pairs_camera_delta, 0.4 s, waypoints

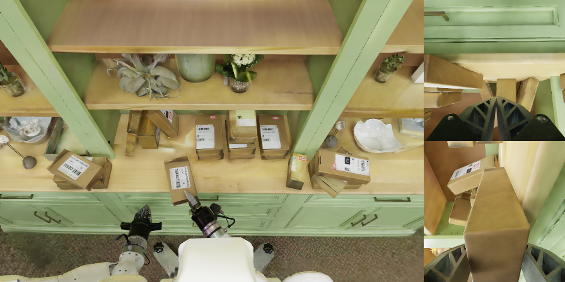R -110 234 1117, -60 -67 44, 1 54 84, 43. L -256 258 1042, 2 -55 84, -100 -1 1, 0. Camera 1085, -1 -54 -84

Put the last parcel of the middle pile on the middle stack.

R: position x=+10 y=-103 z=-67 rotation rx=+10.5 ry=-6.5 rz=+3.5 grip=-43 | L: position x=+0 y=+0 z=+0
